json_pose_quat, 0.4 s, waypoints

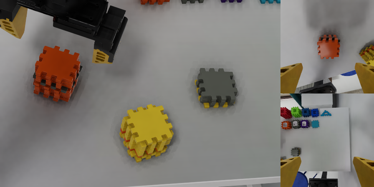R 276 -352 302, 46 1 -89, 0 -100 -2, 94. L 249 123 103, 1 -1 -100, -41 -91 1, 94. Camera -247 215 721, 54 -24 -81, -15 -97 19
{"right": {"position": [0.276, -0.352, 0.302], "rotation": [0.008, -0.972, 0.001, -0.236], "gripper": 0.094}, "left": {"position": [0.249, 0.123, 0.103], "rotation": [0.006, 0.978, -0.209, 0.004], "gripper": 0.094}}

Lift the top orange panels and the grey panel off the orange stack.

{"left": {"position": [0.254, 0.120, 0.046], "rotation": [0.005, 0.976, -0.218, 0.007]}}
